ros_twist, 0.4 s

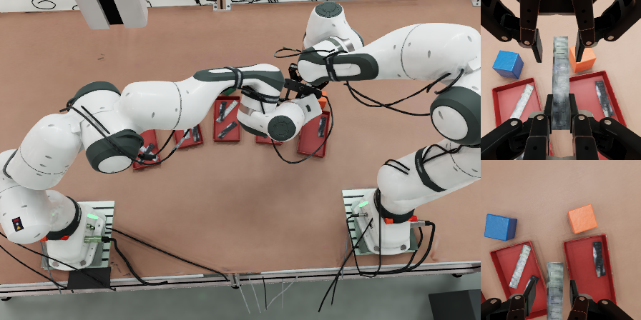R 399 -283 185, 0 1 -100, -45 -89 -1, 44. L 338 -255 181, 63 -31 -71, -45 -89 -1, 19. Camera -308 -25 1214, 40 -2 -92, -5 -100 0

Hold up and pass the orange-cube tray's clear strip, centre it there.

right_twist: {linear: {x: 0.075, y: -0.065, z: 0.103}, angular: {x: -0.01, y: 0.00, z: 0.09}}
right_gripper: {position: 0.045}
left_twist: {linear: {x: -0.003, y: -0.002, z: -0.004}, angular: {x: -0.01, y: 0.01, z: 0.01}}
left_gripper: {position: 0.000}
